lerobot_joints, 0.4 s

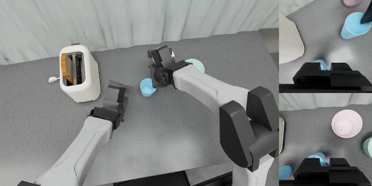R joints 10 133 92 -25 -1 17, 478 -156 68, 41 8 -91, -9 -99 -13, 3. L joints -29 126 81 -20 -5 6, 402 50 68, 40 -12 -91, -54 -84 -12, 4. Camera 249 -12 732, 31 -9 -95, -28 -96 0
{"right_j1.pos": 9.8, "right_j2.pos": 133.0, "right_j3.pos": 92.3, "right_j4.pos": -24.5, "right_j5.pos": -0.5, "right_j6.pos": 16.6, "right_grip.pos": 4, "left_j1.pos": -29.5, "left_j2.pos": 126.5, "left_j3.pos": 81.0, "left_j4.pos": -20.4, "left_j5.pos": -5.4, "left_j6.pos": 5.7, "left_grip.pos": 5}

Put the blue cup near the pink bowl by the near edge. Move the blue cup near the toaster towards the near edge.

{"right_j1.pos": 8.3, "right_j2.pos": 125.8, "right_j3.pos": 90.6, "right_j4.pos": -29.9, "right_j5.pos": -1.2, "right_j6.pos": 15.1, "right_grip.pos": 0, "left_j1.pos": -29.9, "left_j2.pos": 117.9, "left_j3.pos": 78.3, "left_j4.pos": -25.6, "left_j5.pos": -5.3, "left_j6.pos": 5.4, "left_grip.pos": 0}
